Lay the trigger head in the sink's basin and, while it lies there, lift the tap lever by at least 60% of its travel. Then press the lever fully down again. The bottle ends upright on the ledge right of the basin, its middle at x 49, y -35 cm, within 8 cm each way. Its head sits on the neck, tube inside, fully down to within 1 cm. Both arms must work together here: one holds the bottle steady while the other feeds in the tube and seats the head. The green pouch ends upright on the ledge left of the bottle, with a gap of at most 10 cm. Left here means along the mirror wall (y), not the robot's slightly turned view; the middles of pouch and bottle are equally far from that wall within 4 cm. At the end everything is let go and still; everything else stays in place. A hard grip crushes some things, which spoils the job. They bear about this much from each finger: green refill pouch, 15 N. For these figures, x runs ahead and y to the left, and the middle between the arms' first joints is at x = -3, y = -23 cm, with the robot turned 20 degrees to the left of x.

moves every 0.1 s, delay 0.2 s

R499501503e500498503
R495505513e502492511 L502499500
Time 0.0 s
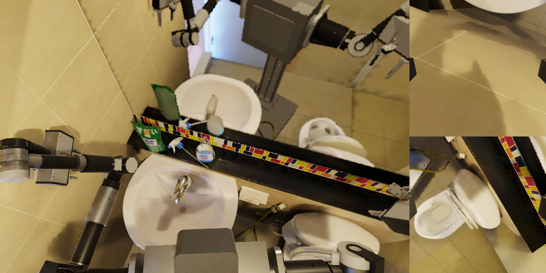C560 R619671294501596529577480561082e642622191 L384696334497597524499524403082e426699335

R492511525500501502500e503484521
R488518535e504478532
R483525543499501503500e505473543
R477533548498501504500e506472553
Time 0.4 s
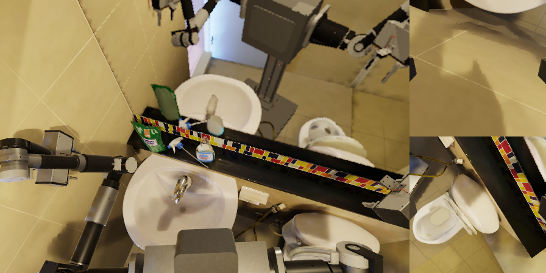C560 R616673302501595531578480559082e642618197 L384696334497597524500524403082e426699335

R473541548498501505500e506473561
R468548547498501507500e506477566
R464553543497501508500e506482571
R460557536497501510500e506488574
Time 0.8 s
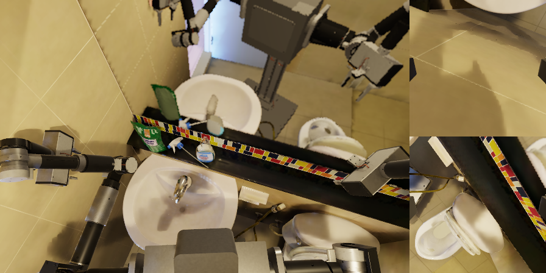C560 R608685320498595531580483558082e643608215 L384696334497597524499524403082e426699335

R458559529496501511500e506495573
R457558521495502512500e506502572
R457554514496503513500e506507566
R460548508496503512500e505511559
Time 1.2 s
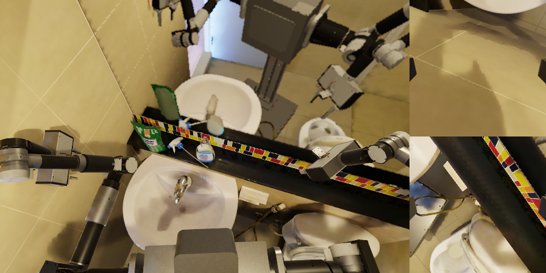C560 R589710338483595528582498557082e644603248 L384696334498597524499524403082e426699335

R465541503495503511500e505514551
R471533500495503510500e504514542
R479524499496503508500e503512530
R488514499498502504500e503508517
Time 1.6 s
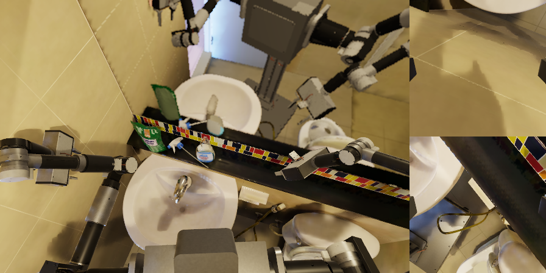C560 R573729341469592524584514553082e645606270 L384696334498597524499524403082e426699335

R495505499e502504506
hold
hold
hold
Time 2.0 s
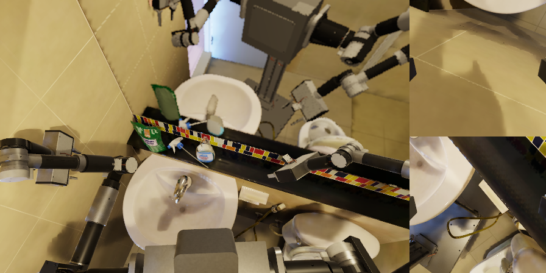C560 R568734341465591522584519551082e645609278 L384696334498597524499524403082e426699335

hold
R499501502e502502502
R494502506500501502500e500503507
R487504511501502504500e497504515
R480507516502504505500e495506522
R473510519501504507500e492509530
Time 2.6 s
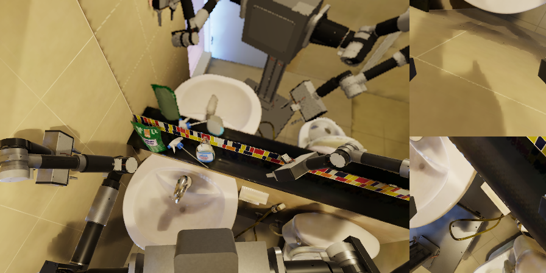C560 R566734342463590523584521550082e645610281 L384696334498597524499524403082e426699335

R465511522501504509500e490513537
R459513524501506511500e488518542
R450514524500506514500e486523547
R443515522499506516500e484529551
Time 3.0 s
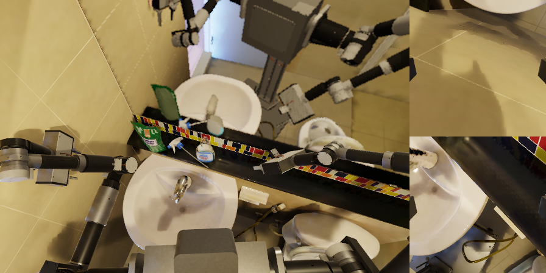C560 R553738351454584528584531545082e641615293 L384696334498597524499524403082e426699335

R437515520498507519500e482536552
R431514515496507522500e481544553
R427512511494508525500e480551552
R426508507492509528500e478558549
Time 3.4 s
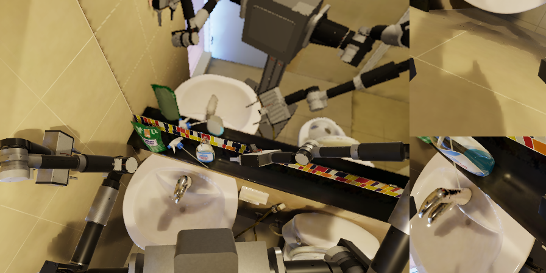C560 R527742361437570533577553535082e634628314 L384696334498597524499524403082e426699335

R426504502489509530500e477565544
R429500500487510532500e477572539
R435495498485511534500e476577533
R444492497483511535500e475580525
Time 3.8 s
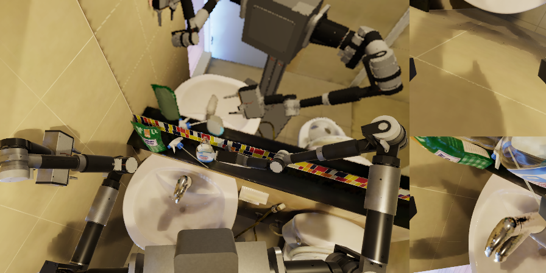C560 R496743364417542536550585516082e624652333 L384696334498597524499524403082e426699335

R454490498482512536500e475583517
R465488500481513538500e474585508
R477490501480514538500e474585500
R489494503480515537500e475583491
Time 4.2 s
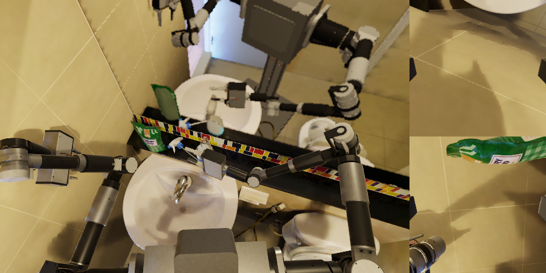C560 R474737364411505546499599487082e614685342 L384696334498597524499524403082e426699335

R500498504480515536500e476579484
R510504505481516535500e477574478
R519510504482516533500e477569472
R524515501484516531500e479562469
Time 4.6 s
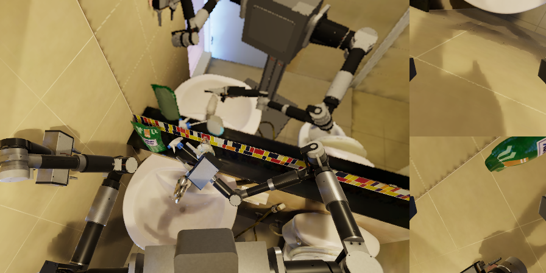C560 R471733365426479564449580468082e605715339 L384696334498597524499524403082e426699335

R529519500485517528500e480555466
R530523496487516525500e482548466
R530525494489515522500e484541467
R528524492490514519500e486534469
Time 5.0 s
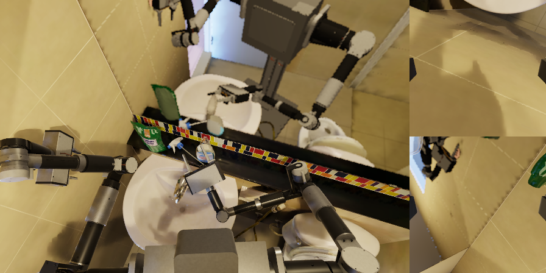C560 R483739367462470588410534472082e595743325 L384696334498597524499524403082e426699335

R525522491492512515500e488527472
R520518491494510512500e491521477
R515514493496507508500e493514483
R508509495498504504500e496508491
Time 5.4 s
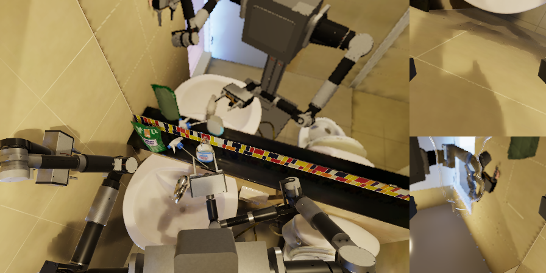C560 R495747364487476596401506488082e590757313 L384696334498597524499524403082e426699335

R503504498e498503496
hold
hold
hold
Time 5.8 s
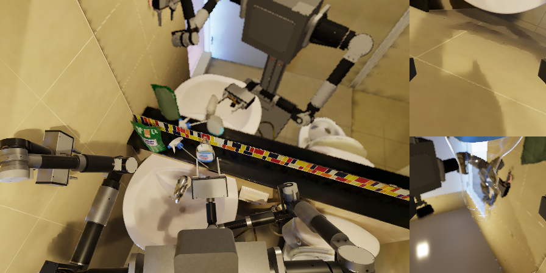C560 R498750363493478597400500493082e588760310 L384696334498597524499524403082e426699335

hold
R499497519e501494507
R498489555e503482520
R500485562e503479523
R502490532e502488512
R501496507
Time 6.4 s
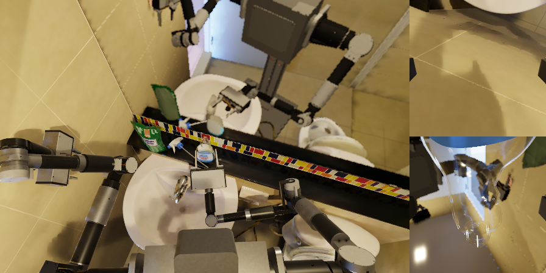C560 R496749373492479597400500492082e588757312 L384696334498597524499524403082e426699335

hold
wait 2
R500500500500500500494 L500500501500500500494
R500500500500500500494 L500500500500500500494
R500500500500500500487 L500500500500500500487
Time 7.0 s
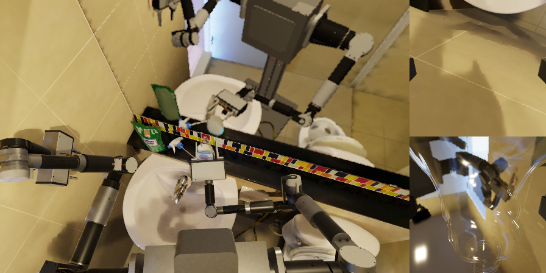C560 R496746381494478597400500494080e588754316 L384696334498597524499524403080e426699335

R500500500500500500487 L500500500500500500487
R500500500500500500487 L500500500500500500487
R500500500500500500487 L500500500500500500487
R500500500500500500487 L500500500500500500487
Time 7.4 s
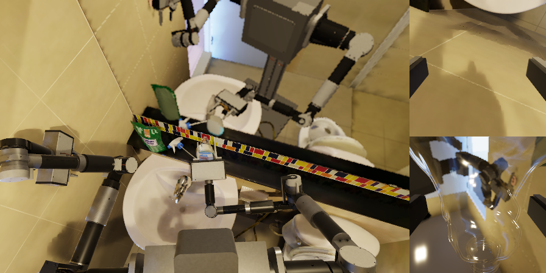C560 R496746381494478597400500494064e588754316 L384696334498597524499524403062e426699335

R500500500500500500487 L500500500500500500488
R500500500500500500487 L500500500500500500493
R500500500500500500487
R500500500500500500487
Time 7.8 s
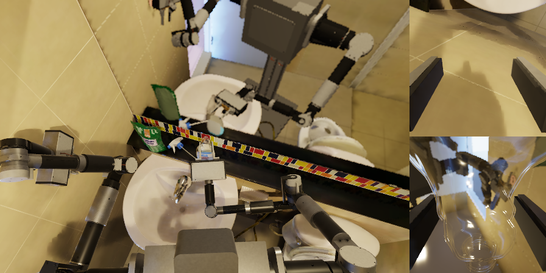C560 R496746381494478597400500494045e588754316 L384696334498597524499524403044e426699335

R500500500500500500487
R500500500500500500487
R500500500500500500494
R500500500500500500494
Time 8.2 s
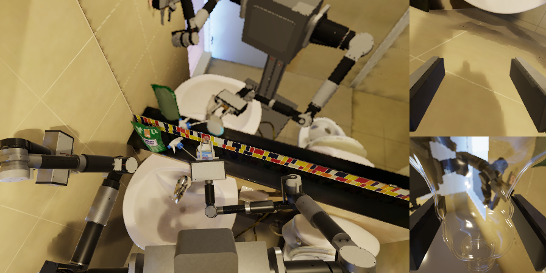C560 R496746381494478597400500494042e588754316 L384696334498597524499524403043e426699335

R500500500500500500494
R500500500500500500504
hold
hold
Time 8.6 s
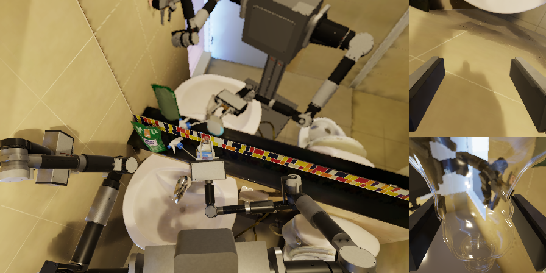C560 R496746381494478597400500494042e588754316 L384696334498597524499524403043e426699335

R500494500
R500488500
R500486500
R500485501
R500487500
R500493500
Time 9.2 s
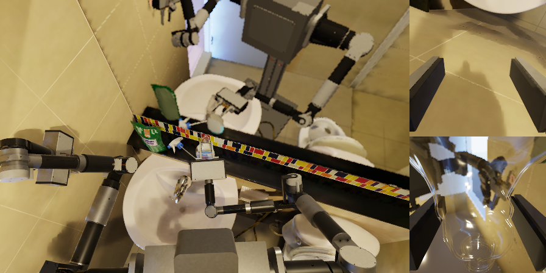C560 R496743381493479597400499493042e589753317 L384696334498597524499524403043e426699335

hold
hold
hold
hold
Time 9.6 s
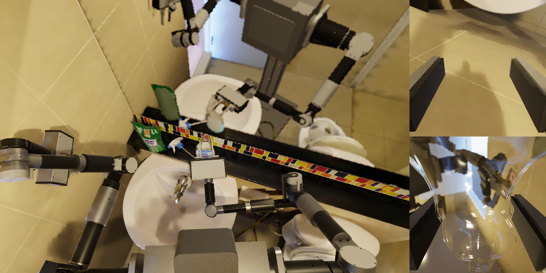C560 R496740381493479597400499493042e590752318 L384696334498597524499524403043e426699335

R507500497e507497503
R525501488502498501500e526490509
R550503478504497501500e549479515
R574507472504497499500e566468518
R591507468502498499500e575458515
R601505468499500498500e575453509
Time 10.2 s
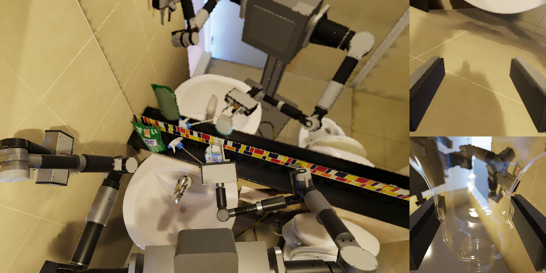C560 R512741374492475596400498491042e603746322 L384696334498597524499524403043e426699335

R599502471497502498500e568452502
R583498476496503499500e554460497
R552497485497502499500e533474496
R521498495e513489498
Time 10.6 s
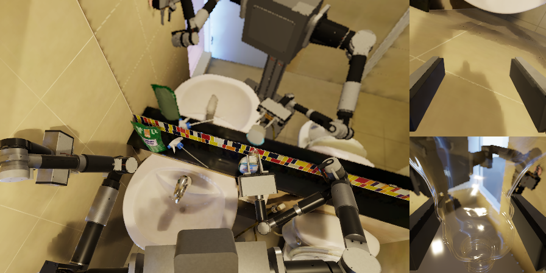C560 R552743362492477597400499492042e630729326 L384696334498597524499524403043e426699335

R504499499
hold
hold
hold
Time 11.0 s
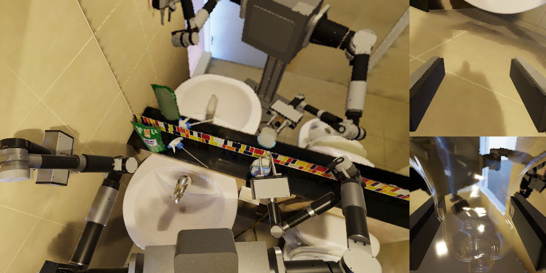C560 R561742360493479598400500493042e637724325 L384696334498597524499524403043e426699335

R500506500e498504499
R500518500e497510497
R500519500e497511496
R500510500e498507498
R500503500
hold
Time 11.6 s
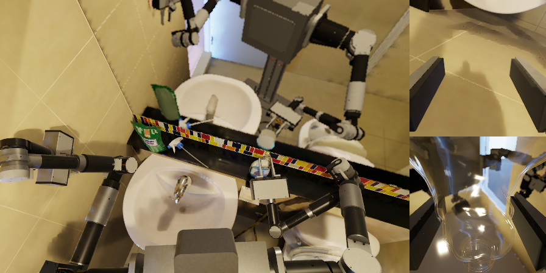C560 R561746360493478597400500493042e637726325 L384696334498597524499524403043e426699335

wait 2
L499501501500502501500e500502500
L498503505500509506500e501508498
L498506510499517512500e503517496
L499509515497525516500e504525494
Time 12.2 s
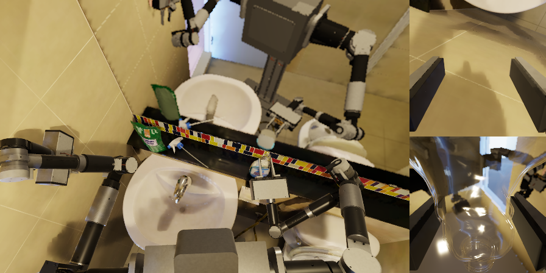C560 R561746360493477597400500493042e637726325 L384696334496597524496524403043e426700335

L501511520496532520500e504531492
L504513525495538523500e505536489
L510516529493544525500e506540485
L517519532491548527500e507543482
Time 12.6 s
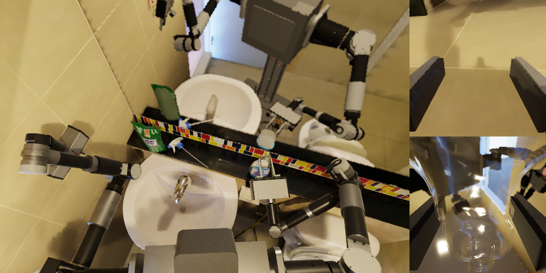C560 R561746360493477597400500493042e637726325 L384699342481595525451513414043e428710332

L526522534490551527500e507544479
L536526534488554526500e506544476
L544531531488554525500e506543473
L551535526488553524500e506541471
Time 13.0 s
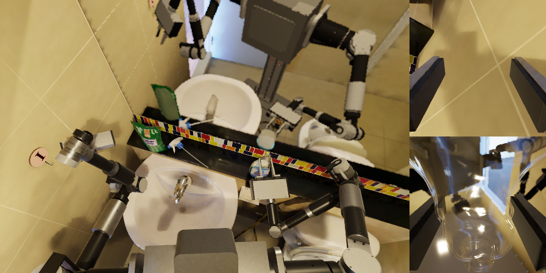C560 R561746360493477597400500493042e637726325 L392706357466588533408475471043e431728324

L557538520488552522500e506537470
L560539513488549518500e505533471
L558538506490544515500e505528473
L553535501492538513500e504524475
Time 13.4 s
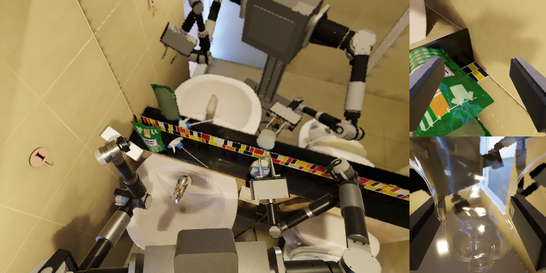C560 R561746360493477597400500493042e637726325 L414720369468583545431447549043e433744313

L546530497493531510500e503519479
L534523495495523507500e502513484
L520514496497513504500e501508490
L507506498499504501500e501503496
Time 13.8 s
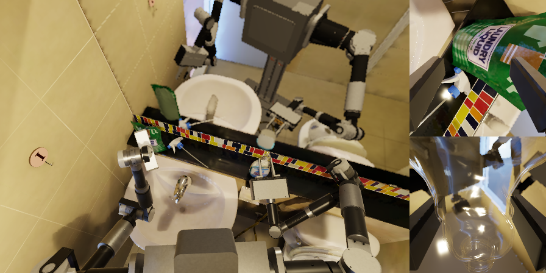C560 R561746360493477597400500493042e637726325 L435734370479584550475446581043e435753304

hold
hold
hold
hold
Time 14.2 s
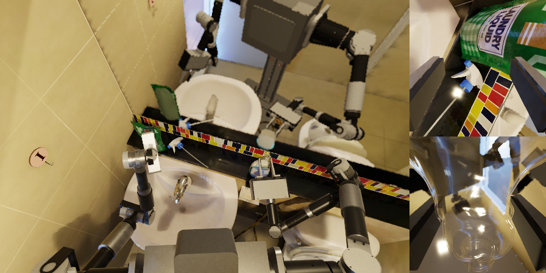C560 R561746360493477597400500493042e637726325 L439736369481585550483447583043e435755302

L503503505498504501500e499499502
L511511516495514505500e495498505
L521524528491524508500e490498508
L528536535488533508500e486497511
L532546536486538506500e484497513
L532551531485538503500e482496514
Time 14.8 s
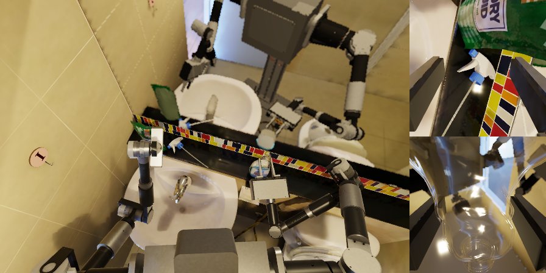C560 R561746360493477597400500493042e637726325 L446744378487588545511456589043e433754304

L530550524486535499500e483495514
L525544516488530496500e484495512
L519534510491522495500e488496509
L510520505495513496500e493498505
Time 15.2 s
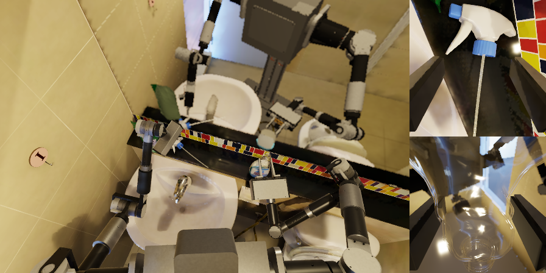C560 R561746360493477597400500493042e637726325 L460765390507596528559473576043e426753309

L503507502498505498500e497499502
hold
hold
hold
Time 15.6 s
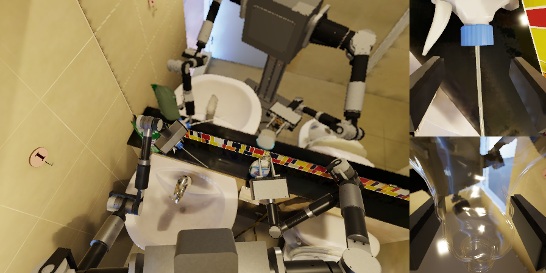C560 R561746360493477597400500493042e637726325 L464772392516597520570475567043e423752311

hold
L503509502e501502498
L507525505499501499500e501505494
L508528504e500506494
L504515500e500503497
L501504499
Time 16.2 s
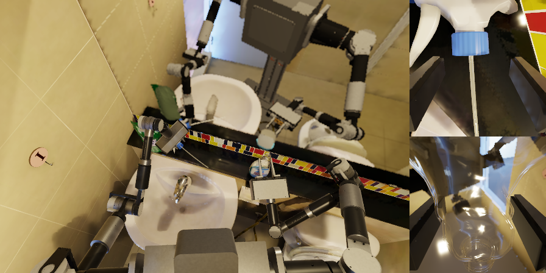C560 R561746360493477597400500493042e637726325 L465777394517596520570474566043e423753310

hold
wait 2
L499505502
L498511505
L499512505
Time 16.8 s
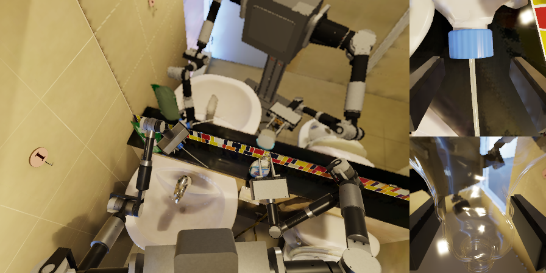C560 R561746360493477597400500493042e637726325 L466780394517597519571474566043e423754309

L499511504
L499507502e489501503
L499503500e490500504
L498501501
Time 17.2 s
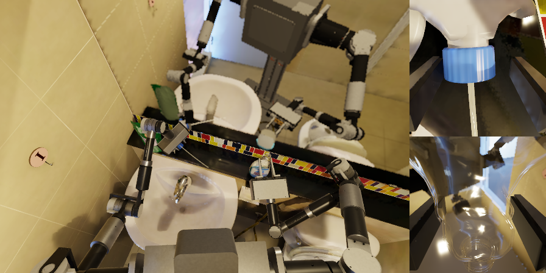C560 R561746360493477597400500493042e637726325 L466784396518597519570474566043e422754309

L500500500500501500495
L500500500500501500495
L500500500500500500489
L500500500500500500489
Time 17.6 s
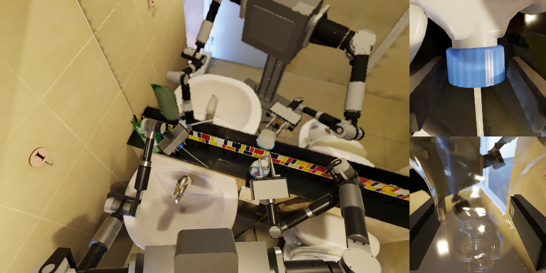C560 R561746360493477597400500493042e637726325 L466786395518597519571474566039e420755309

L500500500500500500489
L500500500500500500495
L500500500500500500495
L499494499500500500495
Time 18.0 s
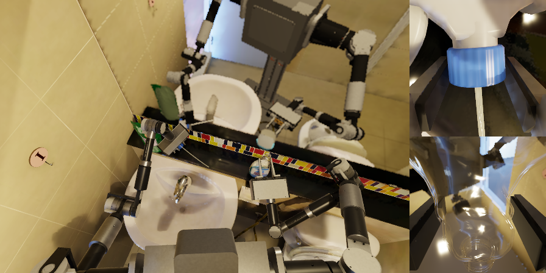C560 R561746360493477597400500493042e637726325 L466786395518597519571474566033e420755309

L498488498500500500505
L498486498
L498486498
L499486498
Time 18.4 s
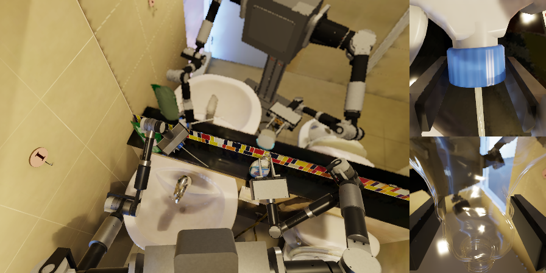C560 R561746360493477597400500493042e637726325 L465783395517597519571475565033e420754310

L499486498e492495507
L498487498e491496508
L497493500
L500498500
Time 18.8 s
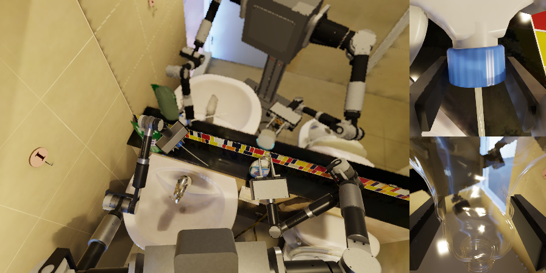C560 R561746360493477597400500493042e637726325 L465777394518597519571474566033e419752312

hold
hold
L499502495499500499500e498503497
L497506480496499496500e494512489
L493510460493499492500e490524478
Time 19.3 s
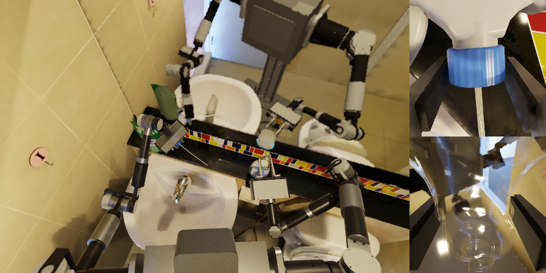C560 R561746360493477597400500493042e637726325 L464775394518597519571474565033e417753312

L489515441490498489500e485534465
L483516427489498489500e481539456
L478514416489498490500e479539448
L474512409488499491500e478537442
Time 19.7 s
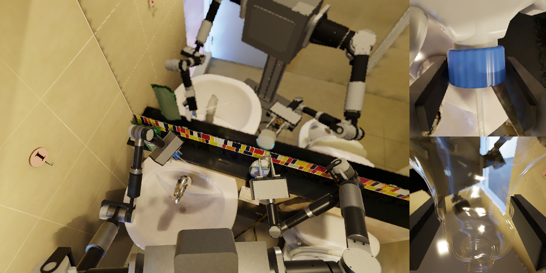C560 R561746360493477597400500493042e637726325 L462779374530595509566472569033e413762302

L471510408489500493500e479532440
L472506413491500495500e480526442
L475504423493501497500e482519448
L480502440495501499500e486512459
